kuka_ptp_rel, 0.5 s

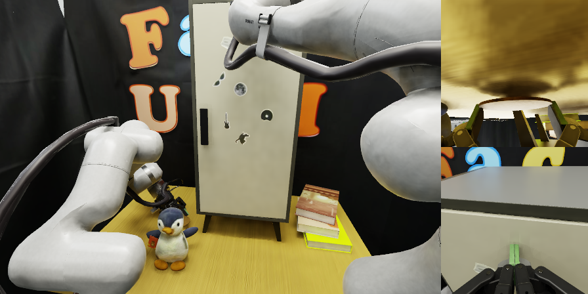R joints -17 -24 41 -90 -6 150 24, 500 31 881, 95 26 -17, 26 -96 1, 0. L joints 9 46 7 -94 -43 106 -32, 585 322 22, -21 -67 -72, 96 -29 0, 87. Camera -321 -27 704, 94 16 -30, 17 -99 0

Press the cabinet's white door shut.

R: PTP_REL {A1 0.58, A2 -0.74, A3 -0.60, A4 -0.92, A5 0.35, A6 0.20, A7 -0.04}
L: PTP_REL {A1 -0.19, A2 0.03, A3 0.14, A4 0.01, A5 -0.08, A6 0.22, A7 -0.08}
L: GRIP(74.9)
